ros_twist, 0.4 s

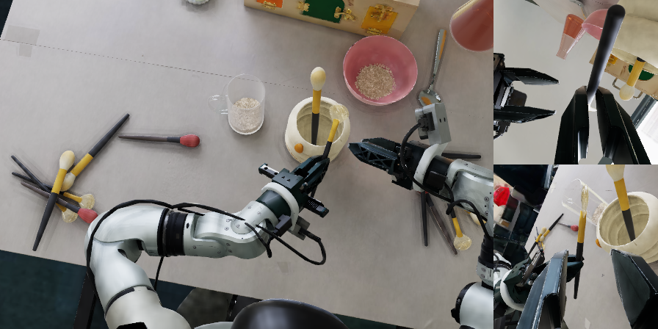R 344 -56 187, 27 87 -41, 45 -49 -75, 34. L 315 -7 150, 82 -49 -31, 31 83 -47, 7. Camera 91 54 908, 24 6 -97, 25 -97 0

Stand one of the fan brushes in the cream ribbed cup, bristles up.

right_twist: {linear: {x: -0.001, y: 0.001, z: 0.000}, angular: {x: 0.00, y: 0.00, z: 0.00}}
right_gripper: {position: 0.034}
left_twist: {linear: {x: -0.003, y: -0.015, z: -0.005}, angular: {x: -0.01, y: -0.03, z: -0.05}}
left_gripper: {position: 0.000}
